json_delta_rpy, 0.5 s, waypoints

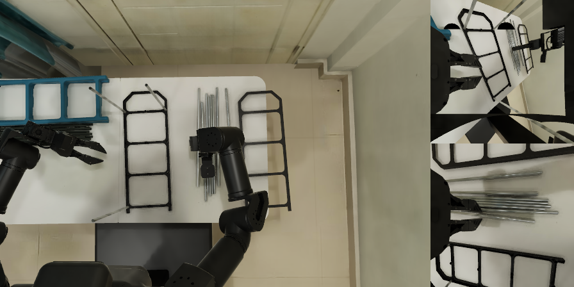R 446 -241 36, 11 11 -99, -9 99 9, 19. L 388 124 130, -25 -66 -71, -93 36 0, 26. Camera 319 -307 1434, 9 0 -100, -1 -100 0

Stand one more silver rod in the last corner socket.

{"right": {"position": {"x": 4.1, "y": 4.7, "z": -3.5}, "rotation": {"roll": -5.6, "pitch": 6.5, "yaw": -7.2}, "grip": 0.17}, "left": {"position": {"x": 0.1, "y": 0.2, "z": 0.0}, "grip": 0.25}}
